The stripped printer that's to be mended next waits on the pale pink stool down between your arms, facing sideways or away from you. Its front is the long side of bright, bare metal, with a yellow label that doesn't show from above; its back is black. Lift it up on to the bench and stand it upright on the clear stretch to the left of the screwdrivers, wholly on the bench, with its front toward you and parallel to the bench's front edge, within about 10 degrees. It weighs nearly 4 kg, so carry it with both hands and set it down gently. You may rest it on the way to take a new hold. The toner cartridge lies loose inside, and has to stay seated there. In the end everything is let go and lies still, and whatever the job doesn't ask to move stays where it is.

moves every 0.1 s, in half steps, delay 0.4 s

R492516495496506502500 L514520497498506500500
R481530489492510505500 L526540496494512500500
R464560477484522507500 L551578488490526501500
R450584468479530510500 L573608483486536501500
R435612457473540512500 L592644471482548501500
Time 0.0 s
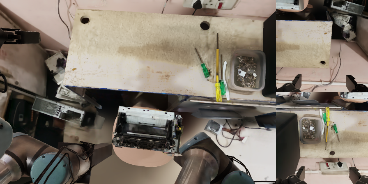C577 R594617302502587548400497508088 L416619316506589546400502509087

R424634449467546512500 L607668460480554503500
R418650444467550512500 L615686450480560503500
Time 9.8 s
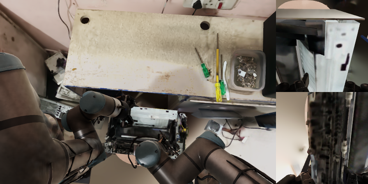C577 R520724232526596494510503599058 L489727274546589496510499599061

hold
hold
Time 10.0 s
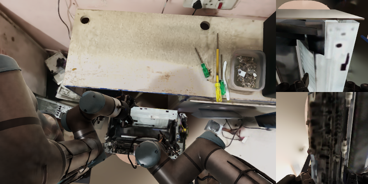C577 R520723231526596494510503599058 L489727274546589496510499599061

hold
hold
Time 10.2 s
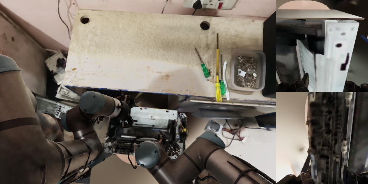C577 R520723231527596494510503599058 L489727274546589496510499599061

hold
R498492500 L500490500
R496484498 L498482498
R496470498 L498468496500498500490
R496458496500498502490 L496456494
R494444494 L493442492
R494434494 L491432493500496500490
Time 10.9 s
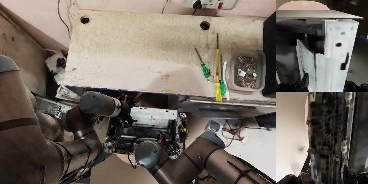C577 R520722232527596494510503599058 L489726274546589497510499599061

R492420495498496502490 L489420491
R494412494 L489410491500494498490
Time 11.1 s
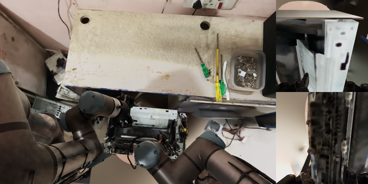C577 R520721232527596494510503599058 L489725274546589497510499600061

R494402494500494500490 L487400489500494498490
R494394496500494500490 L487392489500494498490
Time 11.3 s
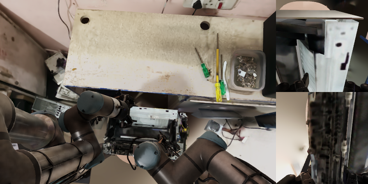C577 R520718231527596494509503600058 L488722273546589497509499600061

R494384498500492500490 L485380491500492498490
R494374502500490500490 L483372491500490500490
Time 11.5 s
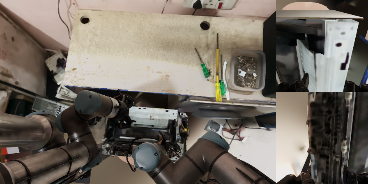C577 R519714231526596494509503600058 L488717273545589497509499600061

R499360516500484500490 L480358497500484500490
R502348526500478500490 L476346504500480500490
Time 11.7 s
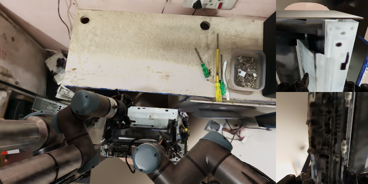C577 R519708231526596495508504600058 L487712272546589498507499600061

R512350555500470502490 L475346518502470498490
R520356579500462502490 L474350532502462498490
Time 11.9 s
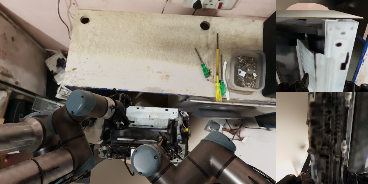C577 R519701231527596495506504600058 L486705271546589499506499600061

R528382610500454502490 L473376548502454498490
R534406634500448500490 L474400560502448498490
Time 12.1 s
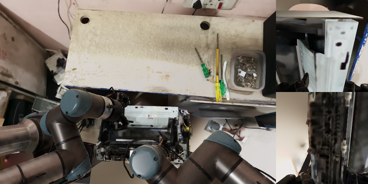C577 R519693231527596496503504600058 L485697271545589500503499600061

R535436654500442500490 L475430568500442498490
R536458666500440500490 L477454574500440498490
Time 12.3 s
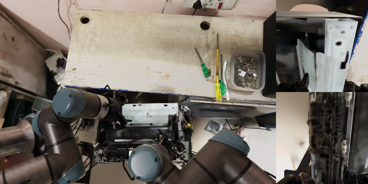C577 R519684234527596497498504600058 L483688272545589502498499600061

R531478674500436500490 L477472574500436498490
R525490681500434500490 L477484572500434498490
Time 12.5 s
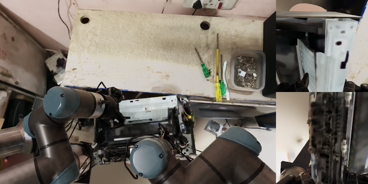C577 R521676240527596500488504599058 L482680275545589507488498599061

R517496681500432500490 L477490568500432498490
R511500682500432500490 L477494564502430498490
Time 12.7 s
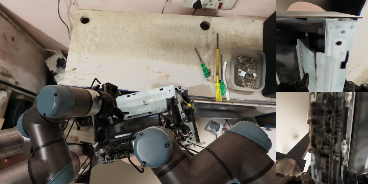C577 R523671249527596503477504597058 L480676278544589512477498597061

R501502680500430500490 L476496556502430498490
R495504677500430500490 L478496552502430498490
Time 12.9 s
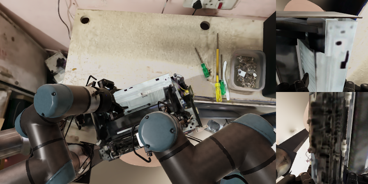C577 R525670259526596506464504593058 L478674283542589518464498593061

R486504673500430502490 L479496546502430498490
R480504670500428502490 L481496541500430498490
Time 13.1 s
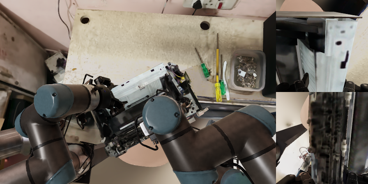C577 R526669270525596510451504587058 L477674287539589524451498587061

R472504664500428502490 L485494537500430500490
R465502661500428500490 L486494533500430500490
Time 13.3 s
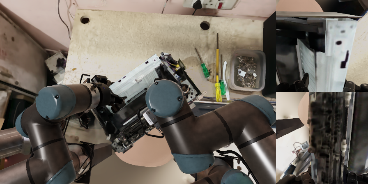C577 R526669280524596513439504579058 L475674290535589529439498579062

R459502657500428500490 L490494531502428500490
R455500654500430500490 L494494530502428500490
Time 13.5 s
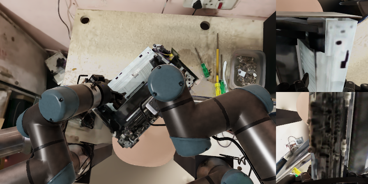C577 R526670293521596517426504567058 L473674294529589535425498567062

R448500648500430500490 L498494530502430500490
R444500644500430502490 L502492530502430500490
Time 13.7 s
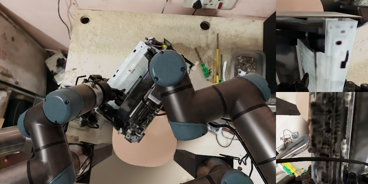C577 R524670301519596519419504558058 L472674295525589538419498558062

R438502639500430502490 L506494530502430500490
R434506635500428502490 L508496529502430500490
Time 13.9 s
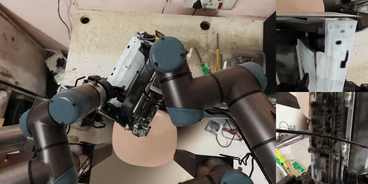C577 R521669313515596522409504542058 L471674297517589542409498542061

R429510631500428502490 L512502531502430500490
R427514628500428502490 L516508533502430500490
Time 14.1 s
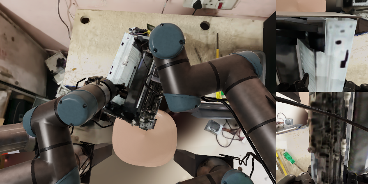C577 R519669319512596524405504532058 L471674299513589544405498531061

R426522618502432502490 L521516535502432500490
R428530609502436502490 L521524535502434500490
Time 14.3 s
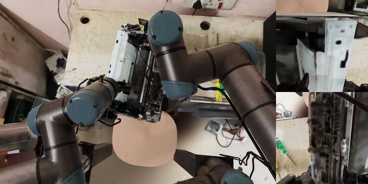C577 R516669328509596525402504517058 L471674300506589545401498517061

R434540593502442502490 L520534533502442500490
R440550581500450500490 L518544531502448500490
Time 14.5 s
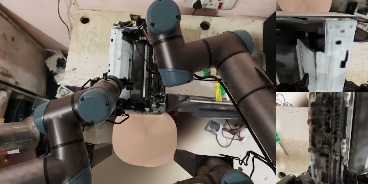C577 R512670335505597526400504502058 L472674302499589546400498502062

R452552562500460500490 L516548527502460500490
R463554547500470500490 L514548521502470500490
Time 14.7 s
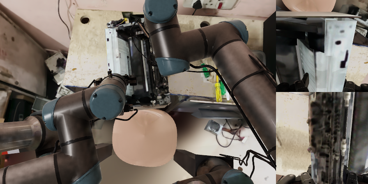C577 R508671343501597526401504488058 L473675304492589545401498488062

R476542532500480500490 L509536515502480500490
R485528519500488500490 L507524512500488500490
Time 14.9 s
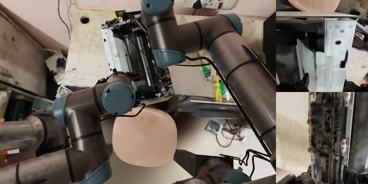C577 R504673349497596526403504475058 L474677306487589544403498475061

R491516513502494502490 L505512508500494500490
R494508506 L502506506
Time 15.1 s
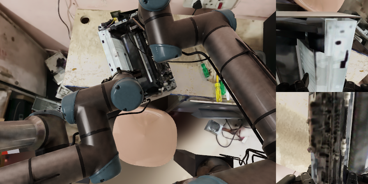C577 R500676353495597526406504467058 L475680307483589543406498467061

R496504504 L502502504
R498504502
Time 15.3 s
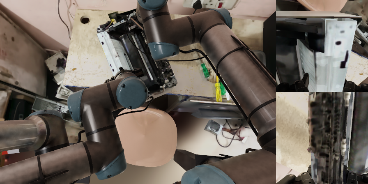C577 R499679355493597525408504461058 L476683308480589542408498461061

R498504502
hold
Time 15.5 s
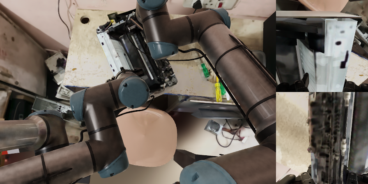C577 R498680355493597525408504461058 L476684308480589542408498461061

hold
hold
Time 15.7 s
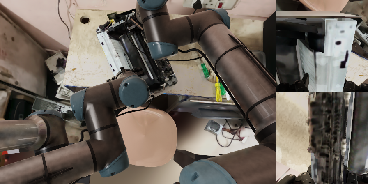C577 R498680356493596526408504460058 L476684308480589542408498460061

hold
hold
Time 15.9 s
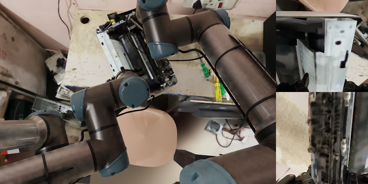C577 R498680356493596526408504460058 L476684308480589542408498460061

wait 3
R498510504498498498490 L502504504498498498490
R497518508496496496490 L504508506496496496490
R497522508496496496490 L504514506496496496490
R497524508496496496490 L504516506498496496490
R498522506 L504516506
R498520504 L502514504
R498518502 L502512504
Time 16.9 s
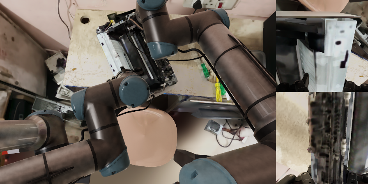C577 R498681356493597525409504460058 L476684309480589541408498460061

R498516502 L500510504
R498512502 L500508504
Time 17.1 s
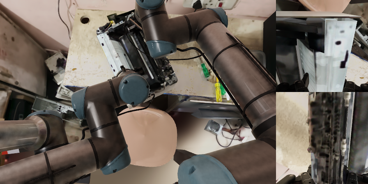C577 R498682356494597524409504459058 L476685309480590540409498459061

R498508502 L500506502
R498506502
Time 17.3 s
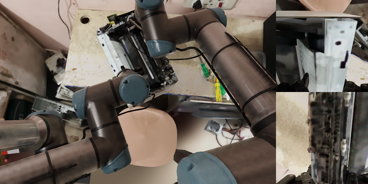C577 R498683356494597523409504458058 L476686309480590540409498459061

R498506500
R500504500
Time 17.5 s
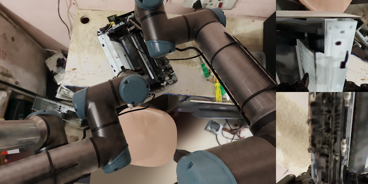C577 R498684357494597523409505458058 L476687309481590540409499459061

hold
hold
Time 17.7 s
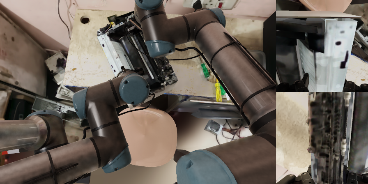C577 R498684357494597523409505458058 L476687309481590540409499459061

hold
hold
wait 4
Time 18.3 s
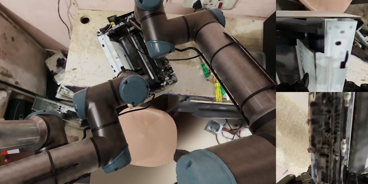C577 R498684357494597523409505458058 L476688309481590540409499458061

hold
R500500500500500500530 L500498502500500500527
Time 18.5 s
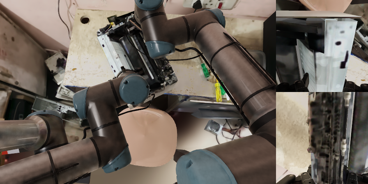C577 R497685357494597523409504458058 L476688309480590540409499458061

R500500500500500500530 L500498502500500500527
R500500500500500500530 L500498502500500500527
R500500500500500500530 L500498502500500500527
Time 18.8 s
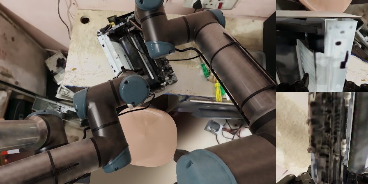C577 R498685357494597524409504458058 L476688309480590540409499458061

R500502498498500500524 L500500502500500500524
R500502498498500500510 L496502500498500500507
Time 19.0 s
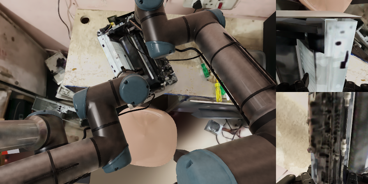C577 R498685357494597523409504458058 L476688309480590540409499458061

L496502500
hold
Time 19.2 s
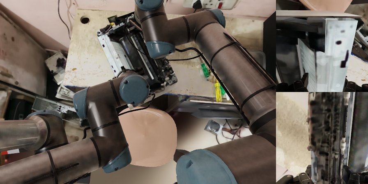C577 R498685357494597524409504458070 L477687309481590540409499459073

hold
hold
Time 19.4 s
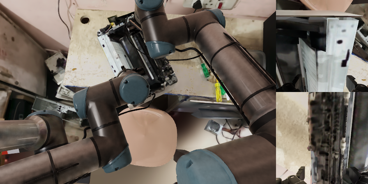C577 R498685357494597524409504458088 L477687309481590540409499459088

hold
hold
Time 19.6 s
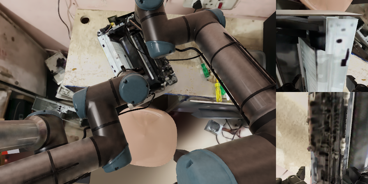C577 R498685357494597523409504458088 L476687309481590540409499459088

hold
R500484500 L502484500
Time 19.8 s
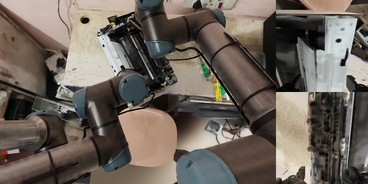C577 R498685357494597523409504458088 L476687309481590539409499459088

R500468500 L502470500
R500438500 L500440500
R502410498 L498414500
R514402473494500498500 L487406519488498495500
R526402448488502495500 L475406536475496490500
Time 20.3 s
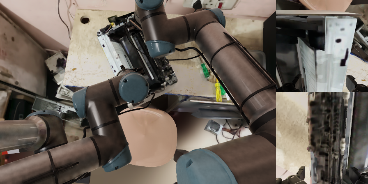C577 R497685357494597523409504458088 L476687309481590539409499459088

R542426419479502493500 L462432559461498485500
R555448396473502492500 L451454574450498479500
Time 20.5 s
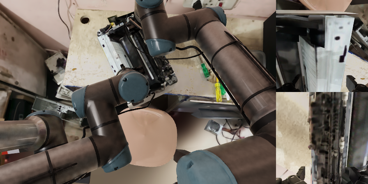C577 R497682357494597523409504458088 L476684309481590539409499459088

R560470381471502492500 L452478586446500474500
R559484373469502492500 L454492591444502472500
